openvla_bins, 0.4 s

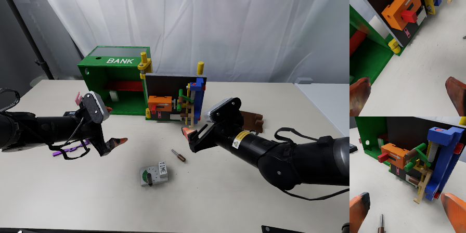R 72 17 445, -51 -28 81, 83 -42 37, 99. L -183 27 486, 47 -1 88, 51 82 -26, 99. Camera 481, 0 -72 -70

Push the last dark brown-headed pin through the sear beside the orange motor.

125 163 135 99 134 108 255 119 134 141 128 106 157 255
